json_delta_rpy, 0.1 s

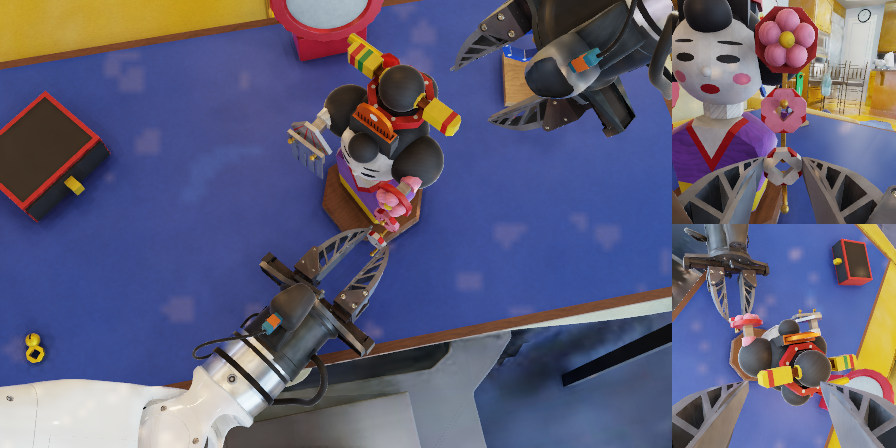R 362 -141 520, 16 50 -85, 78 47 42, 46. L 311 -43 296, 63 -78 -3, -78 -63 5, 23. Camera 78 31 1036, 34 -5 -94, -15 -99 0

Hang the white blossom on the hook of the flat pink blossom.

{"left": {"position": {"x": 1.2, "y": -2.9, "z": -0.5}, "grip": 0.00}}
